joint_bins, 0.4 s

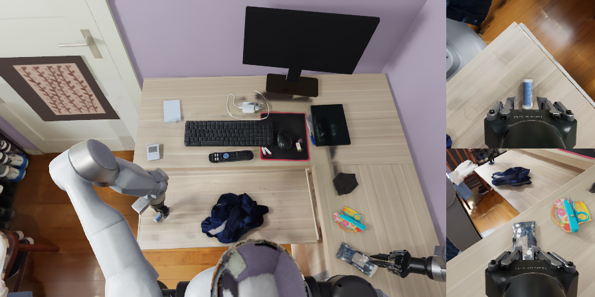R joints -152 31 82 88 42 13 -75, 133 -475 135, 26 68 -68, 79 -55 -25, 17. L joints -42 -62 141 -102 64 -25 3, 354 304 21, -8 7 -99, 67 74 0, 42. Camera -9 42 1314, 46 0 -89, -4 -100 -1

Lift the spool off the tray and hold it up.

126 130 133 127 129 128 123 46 131 128 128 129 128 129 129 106
